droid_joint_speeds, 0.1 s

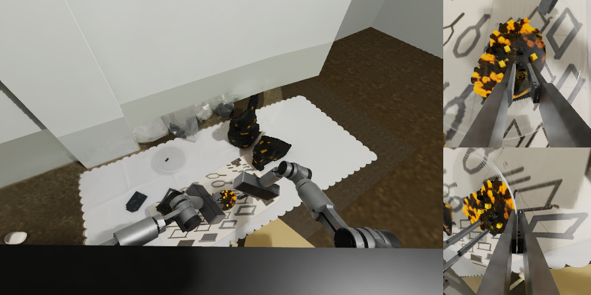R joints 132 -100 -82 -21 11 59 5, 517 -87 60, 7 39 -92, -16 -91 -39, 1. L joints -96 -107 137 -51 7 36 0, 491 -3 50, 32 -42 -85, -79 -61 0, 15. Torso joints 89. Base. Camera 147 0 927, 59 0 -80, 1 -100 1

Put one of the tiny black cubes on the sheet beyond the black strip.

[0.00, 0.00, 0.00, 0.00, 0.00, 0.00, 0.00, 1.00, -0.05, -0.04, -0.02, 0.14, 0.00, -0.08, 0.00, 0.85, 0.000, 0.000, 0.000, 0.00]
